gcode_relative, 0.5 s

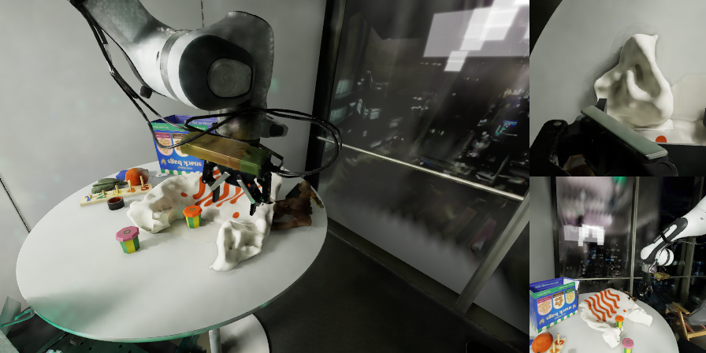R 389 -102 147, -1 12 -99, -7 99 12, 88. Camera 35 -318 426, 83 34 -44, 39 -92 3

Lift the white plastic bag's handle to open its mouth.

G91 G1 X-13.2 Y4.2 Z-24.4 A-2.5 B0.3 C-0.5 S87.6
